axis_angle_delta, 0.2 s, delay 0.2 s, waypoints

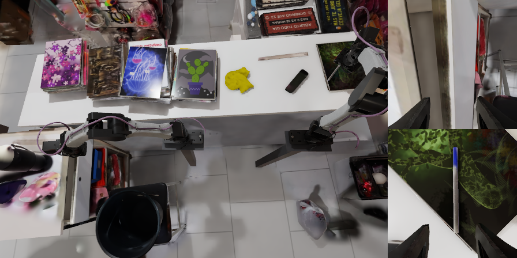R 346 -466 128, 35 -29 -89, -63 -78 0, 40. L -72 857 9, 6 40 -91, 7 -92 -40, 41. Camera -250 195 1048, 27 6 -96, 2 -100 -5

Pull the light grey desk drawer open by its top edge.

right position: 0.1 0.0 0.0; rotation: -0.24 -0.08 0.97 0.5; gripper: 4.0
left position: -0.8 2.3 -3.9; rotation: 0.34 0.74 0.59 4.6; gripper: 4.0
